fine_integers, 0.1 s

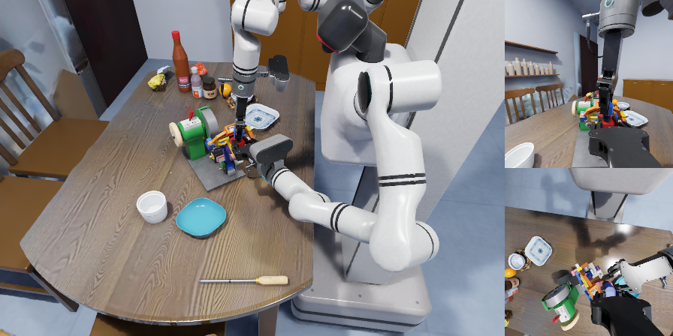R 305 44 256, 14 -9 -99, -20 97 -12, 26. L 299 50 216, 63 -76 -16, -77 -63 -1, 30. Camera 158 725 807, 11 -70 -71, -99 -15 -1
30462,4439,25643,-3084,29880,-1593,2647,29879,5017,21604,18480,-8833,15798,2988

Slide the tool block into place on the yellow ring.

30412,4341,25385,3069,29744,-1094,1922,29879,4995,21666,18465,-8827,15803,0
